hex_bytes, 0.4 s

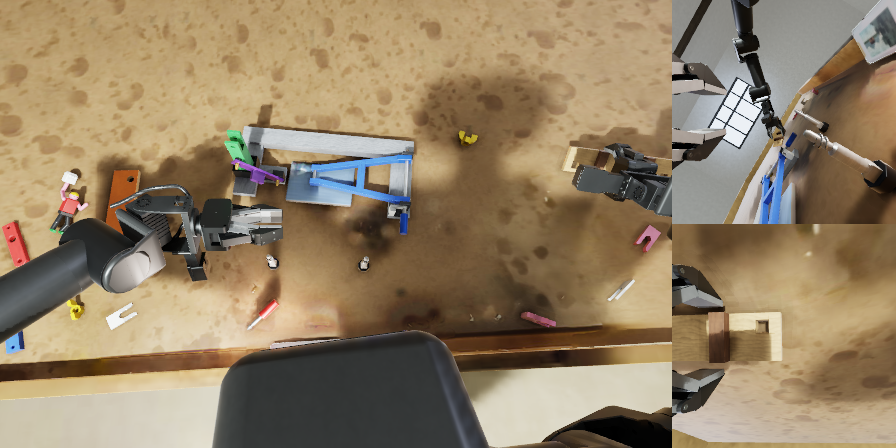R 599 804 395, 10 75 66, 11 -67 74, 66. L -109 673 217, 99 12 5, -10 51 86, 38. Camera 848, 0 95 31, 100 0 0

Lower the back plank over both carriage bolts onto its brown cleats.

8017FF88D800800800605800800800800800800A23
